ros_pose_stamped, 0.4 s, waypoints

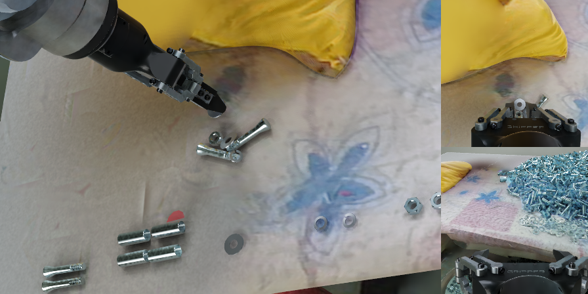R 297 -330 111, 78 23 -58, 26 -96 -3, 103. L 576 230 36, 6 -4 -100, -58 -82 0, 20. Camera 109 -233 710, 46 49 -74, 4 -84 -54
right_pose: {position: {x: 0.2973, y: -0.3302, z: 0.1107}, orientation: {x: -0.883, y: -0.111, z: -0.450, w: 0.074}}
right_gripper: {position: 0.1034}
left_pose: {position: {x: 0.5756, y: 0.2296, z: 0.0360}, orientation: {x: 0.952, y: -0.304, z: 0.036, w: 0.012}}
left_gripper: {position: 0.0201}

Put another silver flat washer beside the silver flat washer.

left_pose: {position: {x: 0.5158, y: 0.2123, z: 0.0361}, orientation: {x: 0.872, y: -0.489, z: 0.018, w: 0.006}}
left_gripper: {position: 0.0156}
